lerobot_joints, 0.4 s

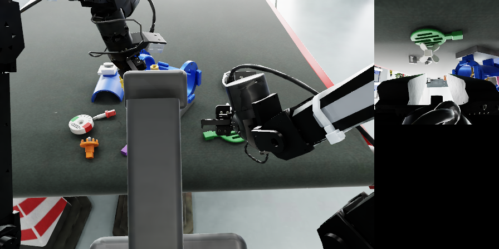R joints 32 76 20 22 26 18, 318 -137 103, 85 3 -52, -2 100 3, 35. L joints -18 119 101 -58 2 45, 434 98 134, 23 -12 -96, 88 46 15, 25. Camera -163 -18 507, 75 -2 -66, -3 -100 -1
{"right_j1.pos": 32.2, "right_j2.pos": 75.9, "right_j3.pos": 20.1, "right_j4.pos": 22.3, "right_j5.pos": 25.6, "right_j6.pos": 18.2, "right_grip.pos": 41, "left_j1.pos": -18.4, "left_j2.pos": 118.6, "left_j3.pos": 101.4, "left_j4.pos": -57.6, "left_j5.pos": 2.1, "left_j6.pos": 44.6, "left_grip.pos": 29}

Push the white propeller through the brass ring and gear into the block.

{"right_j1.pos": 32.5, "right_j2.pos": 78.3, "right_j3.pos": 21.7, "right_j4.pos": 20.8, "right_j5.pos": 25.4, "right_j6.pos": 20.1, "right_grip.pos": 40, "left_j1.pos": -19.4, "left_j2.pos": 122.3, "left_j3.pos": 111.2, "left_j4.pos": -61.0, "left_j5.pos": 6.6, "left_j6.pos": 60.9, "left_grip.pos": 0}
